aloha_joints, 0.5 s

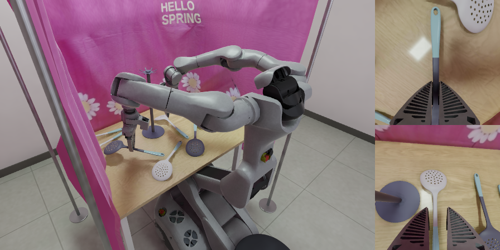R joints 15 -3 -120 -53 167 -36 -62, 656 -38 113, 32 -16 -93, -2 -99 17, 43. L joints -28 45 139 -85 -8 -12 -59, 553 303 72, 6 7 -100, -72 70 1, 14. Camera -391 696 897, 63 -53 -57, -64 -77 0
[-0.494, 0.781, 2.418, -1.484, -0.145, -0.205, -1.034, 0.11, 0.265, -0.056, -2.087, -0.930, 2.914, -0.628, -1.080, 0.36]

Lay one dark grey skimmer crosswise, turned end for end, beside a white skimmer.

[-0.471, 0.718, 2.417, -1.331, 0.103, -0.601, -0.894, 0.00, 0.269, -0.054, -2.096, -0.931, 2.920, -0.627, -1.076, 0.37]
